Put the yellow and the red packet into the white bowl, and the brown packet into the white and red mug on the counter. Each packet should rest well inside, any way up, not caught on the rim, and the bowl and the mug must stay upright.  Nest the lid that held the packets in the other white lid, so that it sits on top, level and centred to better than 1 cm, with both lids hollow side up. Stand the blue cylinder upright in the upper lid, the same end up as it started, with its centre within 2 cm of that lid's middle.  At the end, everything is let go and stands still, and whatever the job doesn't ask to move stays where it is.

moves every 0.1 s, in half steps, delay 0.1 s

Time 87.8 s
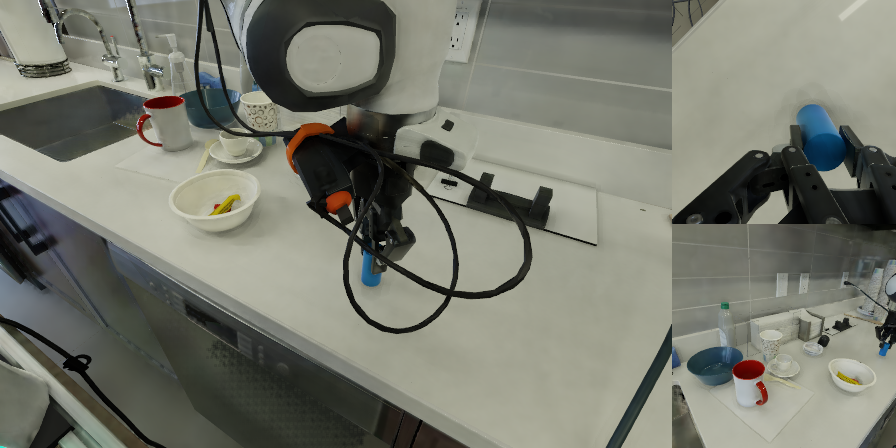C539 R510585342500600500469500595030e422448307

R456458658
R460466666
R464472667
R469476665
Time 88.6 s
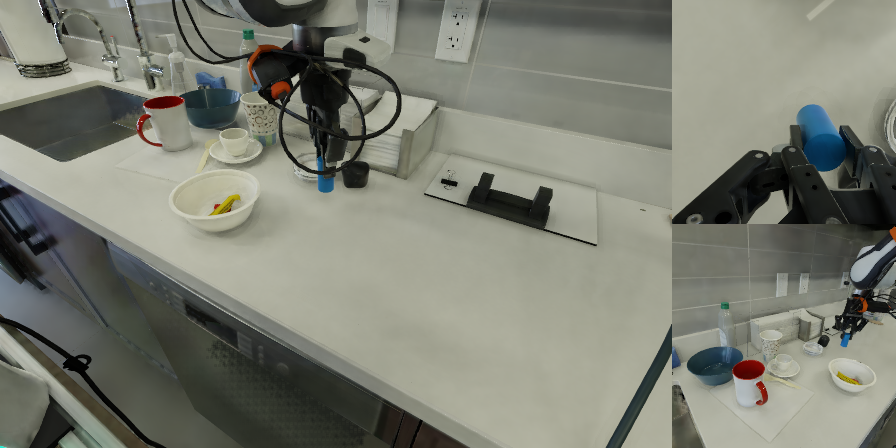C539 R491575392500600502467498594030e418450318

R477494665
R485498642
R490500621
R501504580
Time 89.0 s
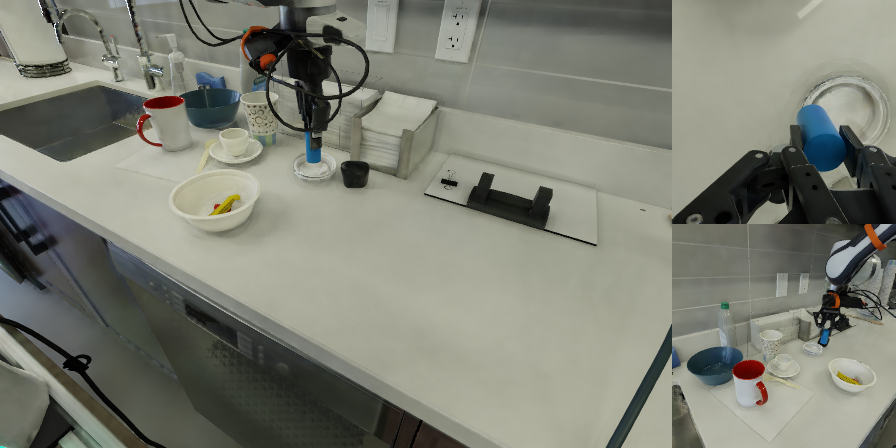C539 R487574409501600501467499594030e418453325

R507506549
R510508528
R508506520
R507504517
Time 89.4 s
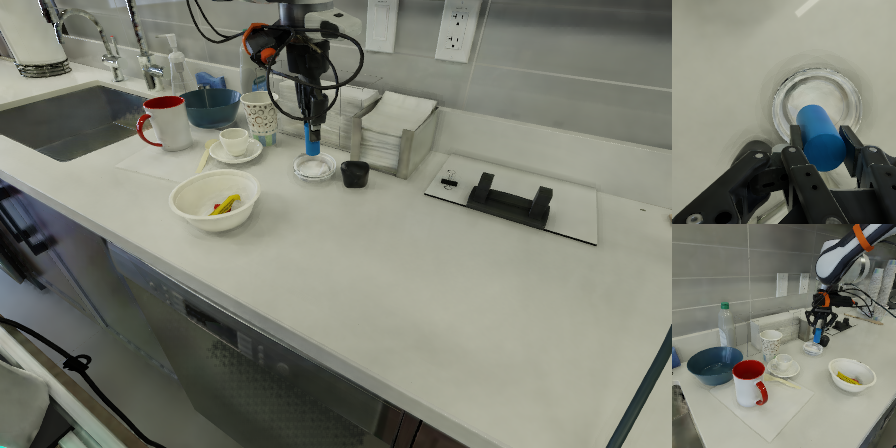C539 R487574414501600500467500594030e419455329

R507504517
R506504515
R505506510
R504506506
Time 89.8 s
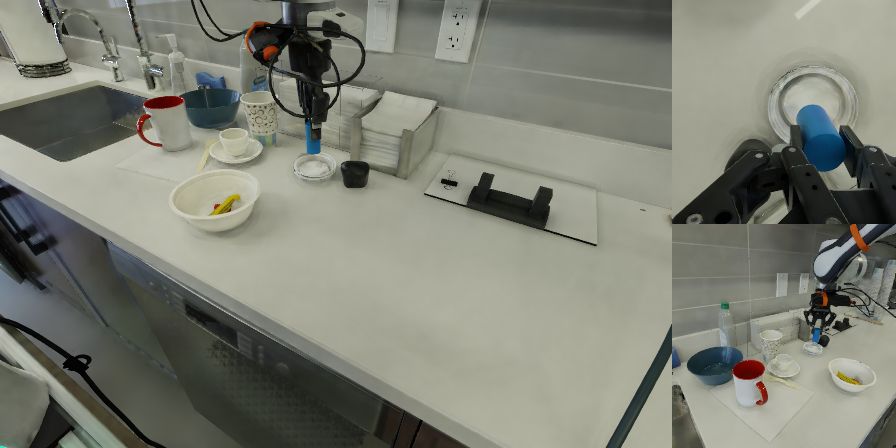C539 R487574415500600499467501595030e420456331

hold
hold
R499496497
R497496497
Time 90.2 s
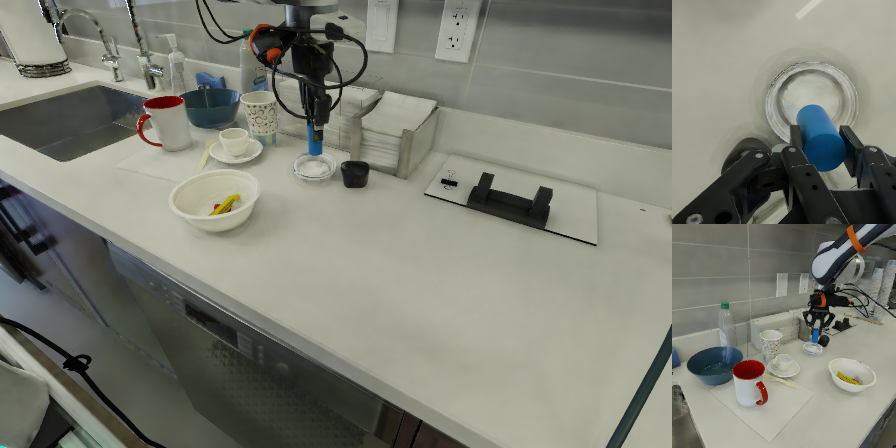C539 R488575416500600499468501595030e420457332

R496496499
R494496498
R496496499
R497496497
R497496497
R497496497
R497496497
R497498497
